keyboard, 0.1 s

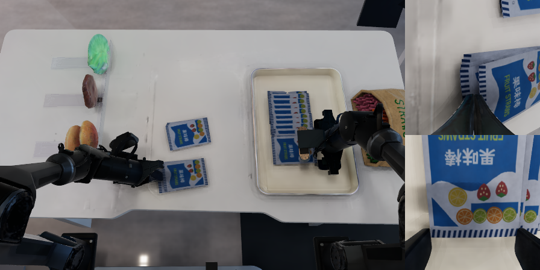R 284 824 284, -6 99 12, -1 -12 99, 72. L -125 838 216, 57 81 8, 81 -58 10, 0. Camera 857, -1 93 36, 100 1 0

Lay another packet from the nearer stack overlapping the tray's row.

R> x6
